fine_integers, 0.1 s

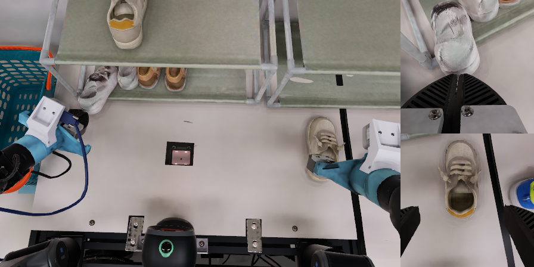R 198 -313 278, 41 -6 -91, -15 -99 0, 96. L 320 281 194, 70 -24 -68, -44 -88 -15, 0. Camera 88 -18 846, 29 0 -96, 3 -100 0
19830,-31312,27837,30315,-2325,6562,9570,31954,28098,19428,27303,-7400,12422,0

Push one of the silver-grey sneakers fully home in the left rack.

19829,-31322,27827,30312,-2330,6565,9640,34321,26905,19700,27083,-6748,12985,0
